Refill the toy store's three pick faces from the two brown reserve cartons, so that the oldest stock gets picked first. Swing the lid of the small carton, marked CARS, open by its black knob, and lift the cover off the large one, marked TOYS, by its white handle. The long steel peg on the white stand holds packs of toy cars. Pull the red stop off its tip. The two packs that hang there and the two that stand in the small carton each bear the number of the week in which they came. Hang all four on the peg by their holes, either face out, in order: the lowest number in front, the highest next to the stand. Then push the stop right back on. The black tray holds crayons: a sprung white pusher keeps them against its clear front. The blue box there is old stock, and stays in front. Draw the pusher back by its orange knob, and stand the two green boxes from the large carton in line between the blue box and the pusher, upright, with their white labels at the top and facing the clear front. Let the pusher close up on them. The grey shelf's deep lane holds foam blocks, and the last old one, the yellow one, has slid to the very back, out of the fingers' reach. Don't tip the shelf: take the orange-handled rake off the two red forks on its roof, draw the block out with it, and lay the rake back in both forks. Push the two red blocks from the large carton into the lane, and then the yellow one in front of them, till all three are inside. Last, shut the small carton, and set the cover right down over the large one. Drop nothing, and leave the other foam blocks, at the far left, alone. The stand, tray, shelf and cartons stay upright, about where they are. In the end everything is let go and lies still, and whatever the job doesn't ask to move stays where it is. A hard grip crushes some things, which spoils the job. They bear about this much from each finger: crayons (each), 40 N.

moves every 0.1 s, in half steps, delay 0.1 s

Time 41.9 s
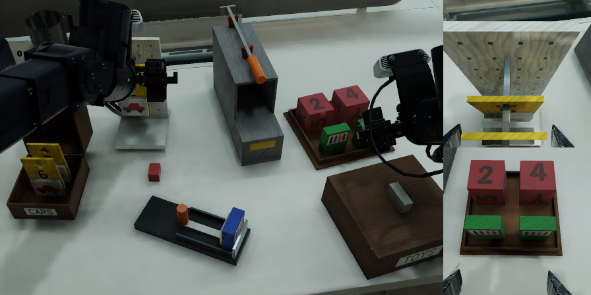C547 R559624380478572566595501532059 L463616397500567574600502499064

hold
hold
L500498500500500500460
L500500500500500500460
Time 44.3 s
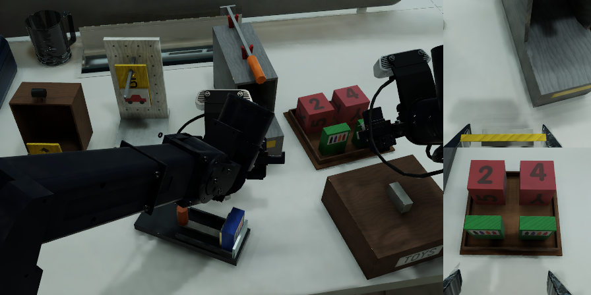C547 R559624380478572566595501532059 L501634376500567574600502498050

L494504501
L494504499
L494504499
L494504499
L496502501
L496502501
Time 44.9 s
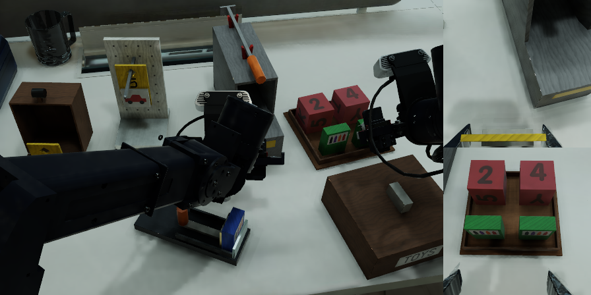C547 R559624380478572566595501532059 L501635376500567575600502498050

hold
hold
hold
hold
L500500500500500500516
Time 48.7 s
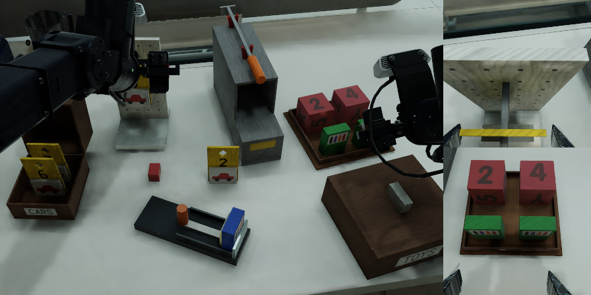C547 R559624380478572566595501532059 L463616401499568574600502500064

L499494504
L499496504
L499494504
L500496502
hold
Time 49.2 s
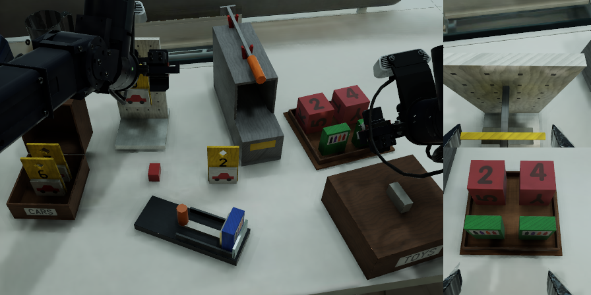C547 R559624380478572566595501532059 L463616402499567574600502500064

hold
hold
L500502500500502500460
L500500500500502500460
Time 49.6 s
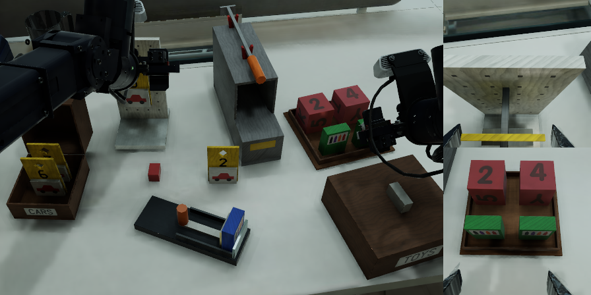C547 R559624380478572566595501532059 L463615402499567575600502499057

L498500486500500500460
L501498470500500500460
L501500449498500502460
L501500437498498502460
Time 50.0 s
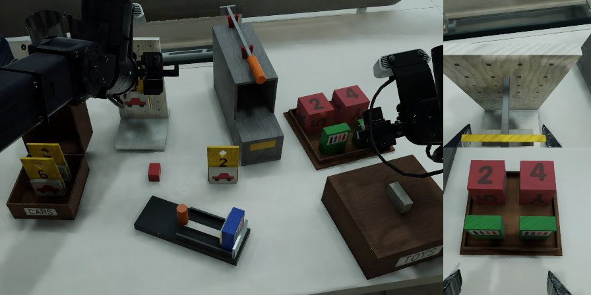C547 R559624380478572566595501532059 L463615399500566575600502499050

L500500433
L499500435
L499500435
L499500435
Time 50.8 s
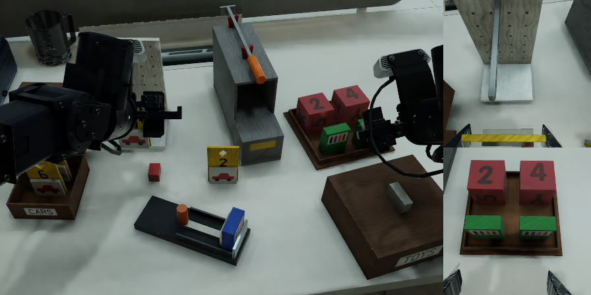C547 R559624380478572566595501532059 L467616379499567574600503498050

L563532544
L545552532500498498490
L519568520
L506576511
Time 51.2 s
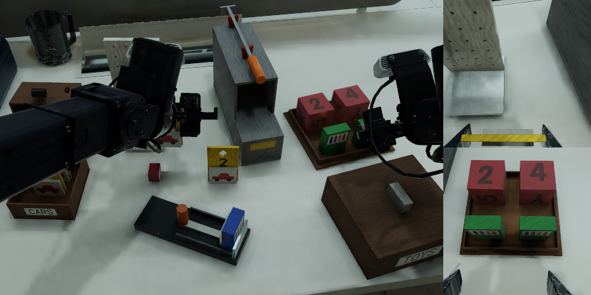C547 R559624380478572566595501532059 L478624386500567574600503497050

L501560506
L499540506
L499512506
L497502504
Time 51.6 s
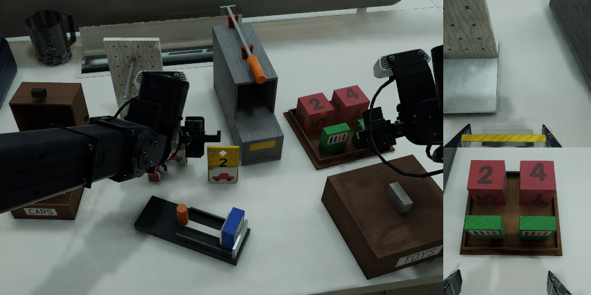C547 R559624380478572566595501532059 L478635386501567574600502497050

hold
L496500501
hold
L496500501
hold
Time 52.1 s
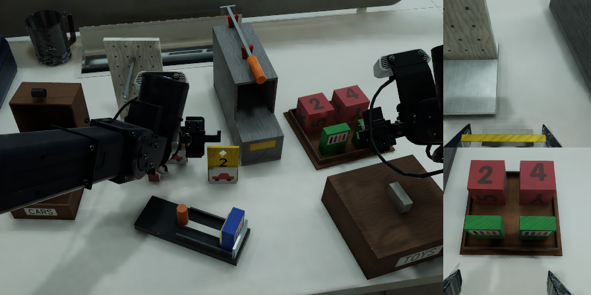C547 R559624380478572566595501532059 L478635387500566575600502498050

hold
hold
hold
L500500500498500500516
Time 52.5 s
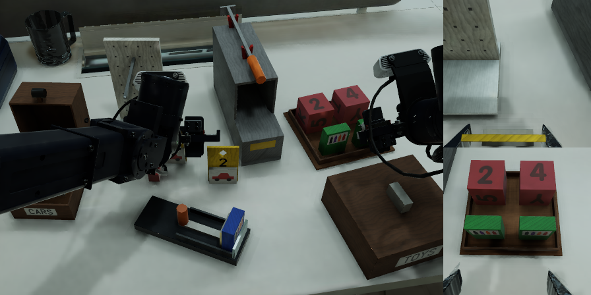C547 R559624380478572566595501532059 L478635387500566575600502499050

L500500500498500500516
L500486500498500500513
L500470498
L501430496
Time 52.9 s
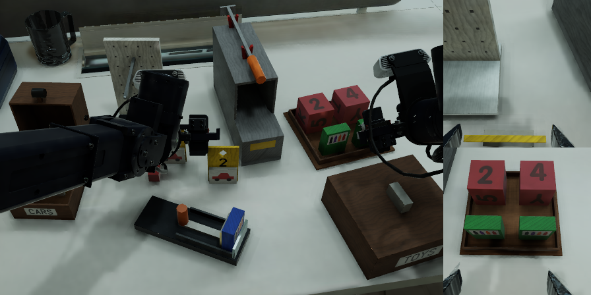C547 R559624380478572566595501532059 L478634387499567575600502499064

L501394494
L503388482
L504406466
L501450447
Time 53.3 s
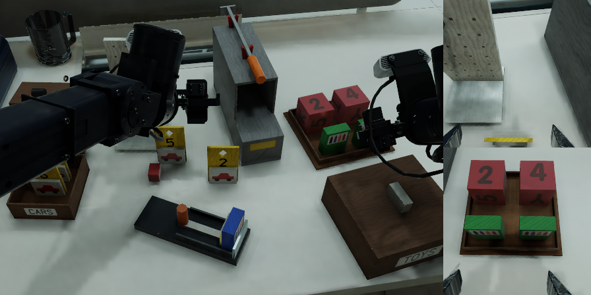C547 R559624380478572566595501532059 L478616386500566576600501499064

L497476437
L463494433
L431500433500502502500
L399494438
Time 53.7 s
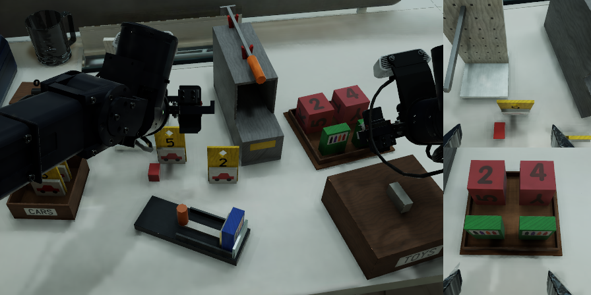C547 R559624380478572566595501532059 L474612374499567574600502499064

L389492438502506500500
L385494435502508500500
L387498436502508502500
L399500442502510502500
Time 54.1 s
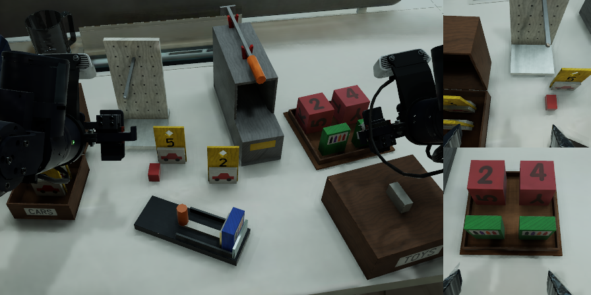C547 R559624380478572566595501532059 L450611362499567574600502500064

L410502448502510502500
L436518473500510502500
L458534495500508500500
L482558523500508500500
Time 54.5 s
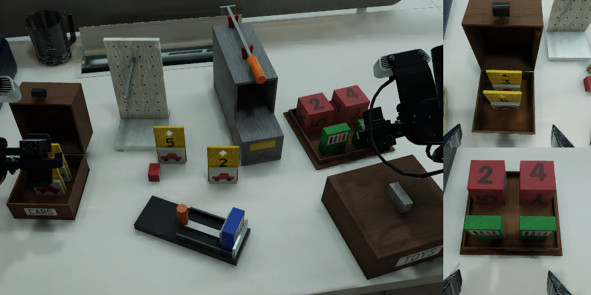C547 R559624380478572566595501532059 L433613354499566575600503499064

L492574543500508500500
L499560542502506500500
L500538533504504499500
L503512519506504499500
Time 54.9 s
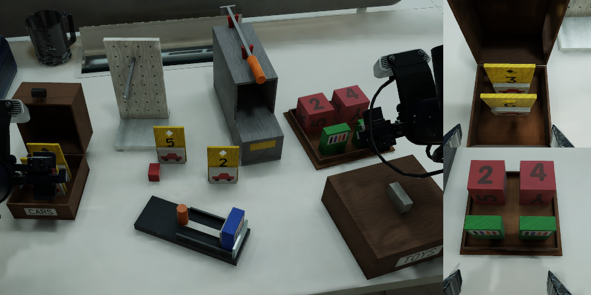C547 R559624380478572566595501532059 L430626360500568574600503498064

L505502507
L506498501
L506500499
L506500499
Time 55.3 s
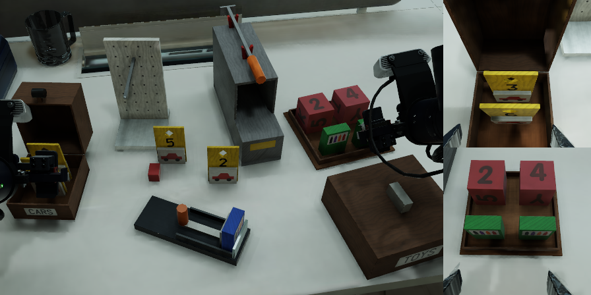C547 R559624380478572566595501532059 L430626361500566575600503498064

L506500499
hold
hold
hold
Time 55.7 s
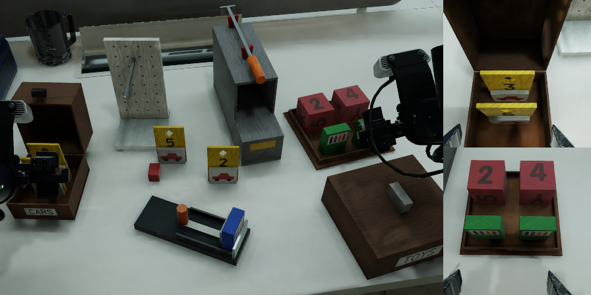C547 R559624380478572566595501532059 L430627361501566575600502496064

hold
L500512512
L499524526
L500532533
L500528536500498500500
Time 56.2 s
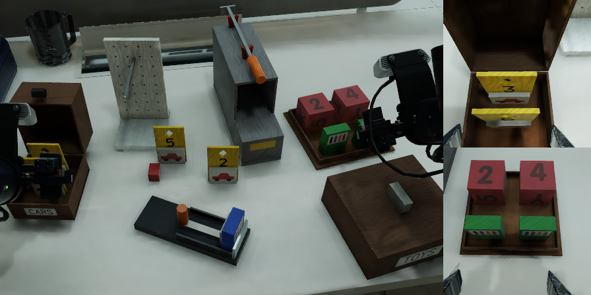C547 R559624380478572566595501532059 L430630363502567575600502496064

L500512524
L498502512
L497496506
L497498504
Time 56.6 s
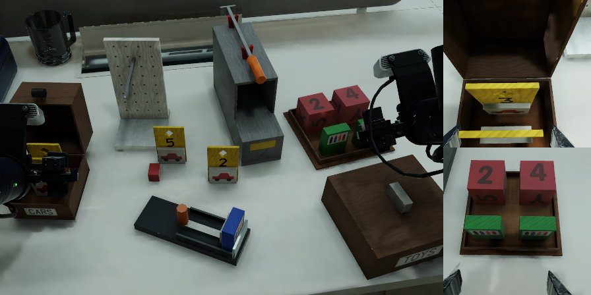C547 R559624380478572566595501532059 L431633367502567575600502495064

L497500504
L497500504
hold
hold
hold
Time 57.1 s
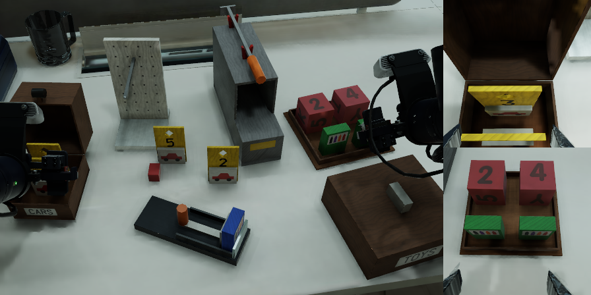C547 R559624380478572566595501532059 L430633367501566575600502496064

hold
L500500500500500500460
L500500500500500500460
L500486498500498500460
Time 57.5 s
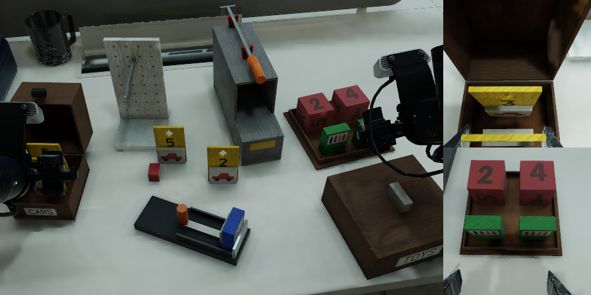C547 R559624380478572566595501532059 L430633367501566575600502496050

L500472498500498500460
L503438494500498500460
L504412490500496500460
L522418490
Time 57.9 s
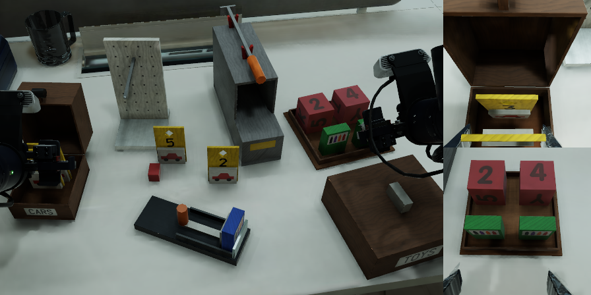C547 R559624380478572566595501532059 L431625367500566575600502498050

L537440488
L571474490
L594490494498498498490
L610498497
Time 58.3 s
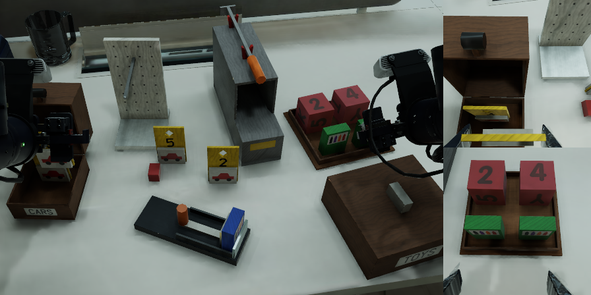C547 R559624380478572566595501532059 L441615367500566575600503498050

L611500501
L583502513498494500490
L557502520498494500490
L523500545
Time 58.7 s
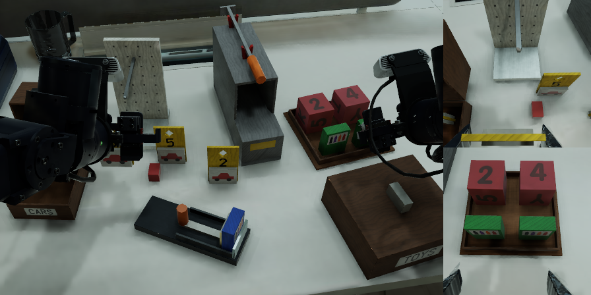C547 R559624380478572566595501532059 L461615368501566575600502497050

L509498565
L498498559
L495500542
L497500518
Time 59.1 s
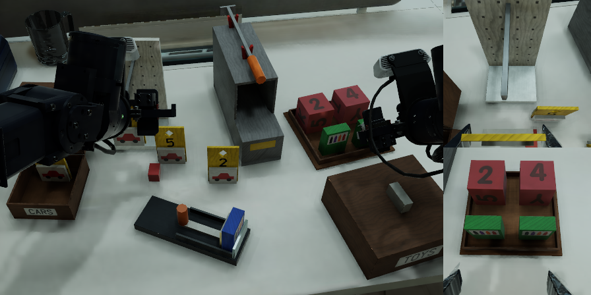C547 R559624380478572566595501532059 L463615378499566575600502500050

L501502504
hold
hold
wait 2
L501498506500504500490
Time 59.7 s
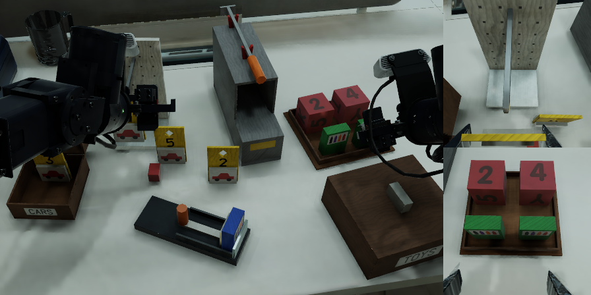C547 R559624380478572566595501532059 L463615381499566575600502500050

L499498516
L500500522
L498502524
L498500532
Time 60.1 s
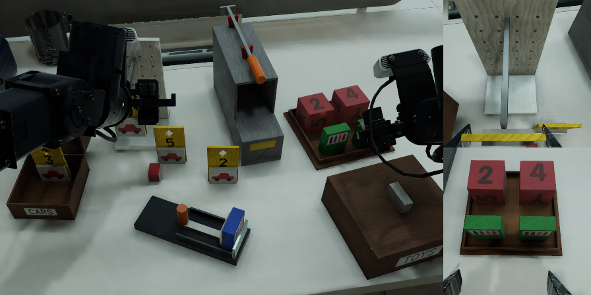C547 R559624380478572566595501532059 L463615384500566575600502499050

L499498540
L499500551
L498502557
L498502559
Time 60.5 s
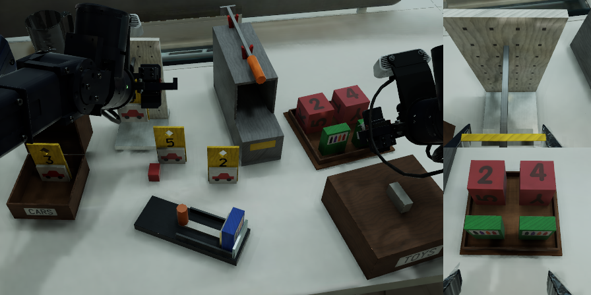C547 R559624380478572566595501532059 L463615393500566575600502499050

L498500557
L498502548
L499504538
L499504520
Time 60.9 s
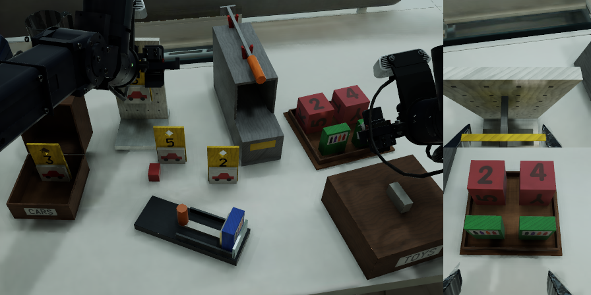C547 R559624380478572566595501532059 L463615404500566575600502499050

L499502506
hold
hold
hold
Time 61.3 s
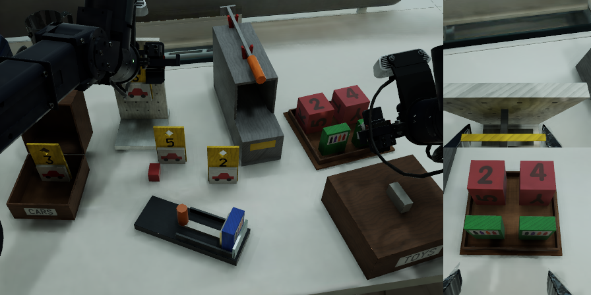C547 R559624380478572566595501532059 L463615406500567575600502499050

hold
L500500500500500500516
L500500500502500500516
L500492488502500500513
L498484475
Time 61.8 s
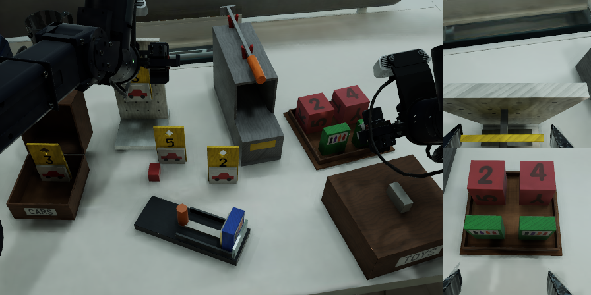C547 R559624380478572566595501532059 L463616406500567574600502498063

L499474445
L502470419
L506480406502498500500
L507488404
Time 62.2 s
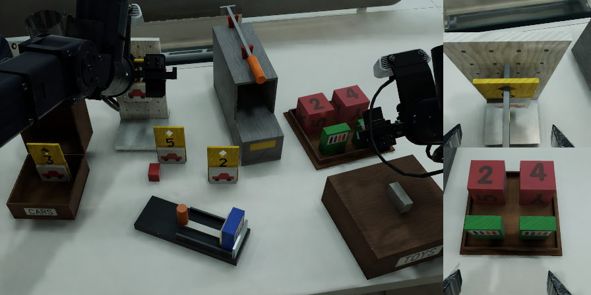C547 R559624380478572566595501532059 L463613394500567574600503497064

L527496430
L546498455
L560514480
L561528490
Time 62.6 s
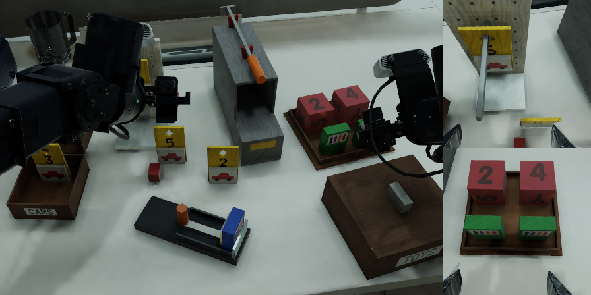C547 R559624380478572566595501532059 L470612381500567574600503497064

L541558499
L524588500
L508576503
L501548504
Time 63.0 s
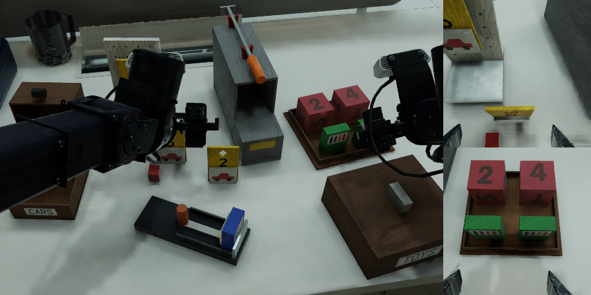C547 R559624380478572566595501532059 L478624380500567574600503497064

L499516504505496497500
L500504502
hold
L498504500
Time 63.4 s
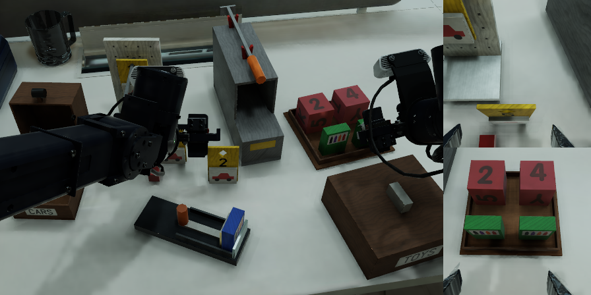C547 R559624380478572566595501532059 L478628381500566575600502498064

L498504498
L498504498
L498504498
hold
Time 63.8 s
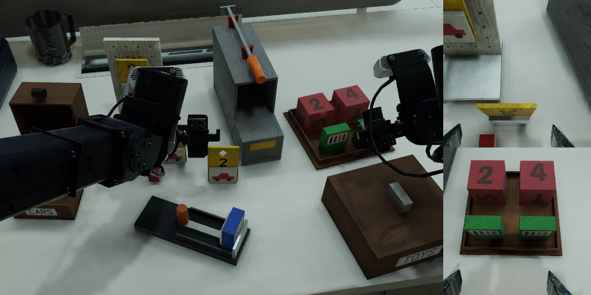C547 R559624380478572566595501532059 L478628381500566575600502498064

hold
L500512512
L500524524
L500532535
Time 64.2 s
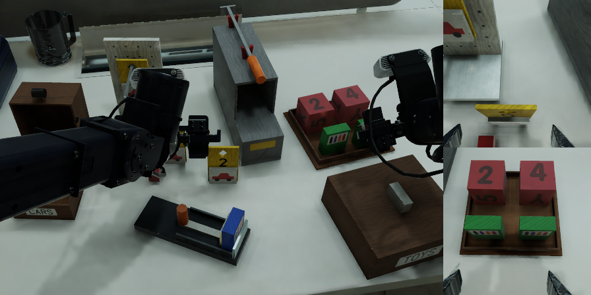C547 R559624380478572566595501532059 L478630382499566575600502499064

L500528536
L502512525
L505500509
L506492503
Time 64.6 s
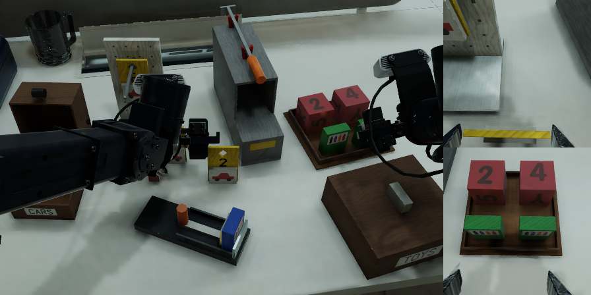C547 R559624380478572566595501532059 L477636386498567574600502500064

L504494503
L504494503
L504494503
L502496502
hold
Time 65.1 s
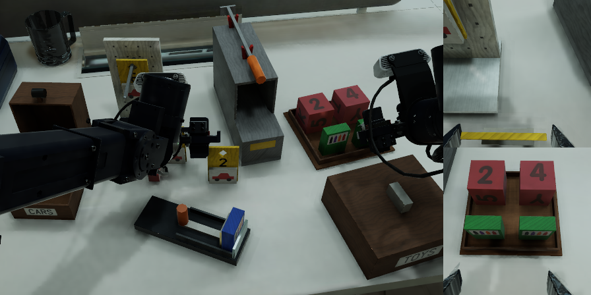C547 R559624380478572566595501532059 L478635387499567575600502499064

hold
hold
L500498500500502500460
L500498500500502500460
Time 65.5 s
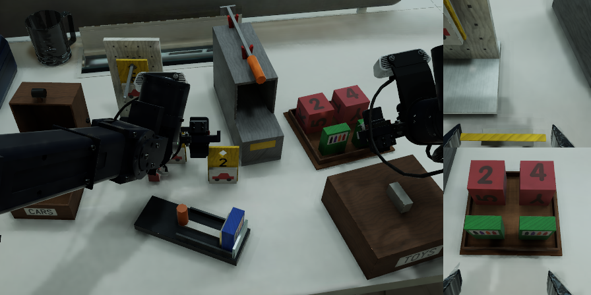C547 R559624380478572566595501532059 L478635387499566575600502499057

L501482494500500500460
L500466488500498500460
L499428473500498500460
L496400463502498500460
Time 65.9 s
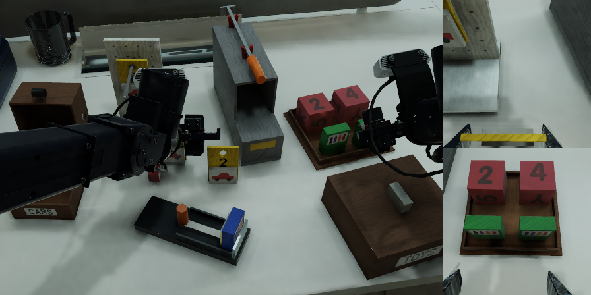C547 R559624380478572566595501532059 L478631385500567574600502498050

L478412464
L459438466
L433480478495498503490
L415502485493500503490
